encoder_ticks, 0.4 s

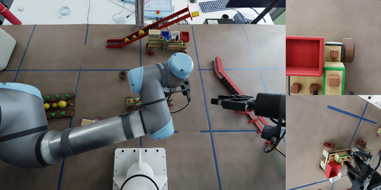R joints 24 -111 127 -19 94 -112, 308 -300 258, 35 63 -69, -32 77 55, 72. L joints -22 -156 -71 -82 -105 -350, 371 -99 87, -3 9 -100, -100 -10 2, 52. Camera 184 -5 699, 32 -2 -95, -3 -100 1
2326,784,3492,1833,3114,777,72,1796,273,1244,1116,856,-1929,52

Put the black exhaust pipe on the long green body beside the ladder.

2326,784,3492,1833,3114,777,71,1773,282,1090,1267,841,-1873,52
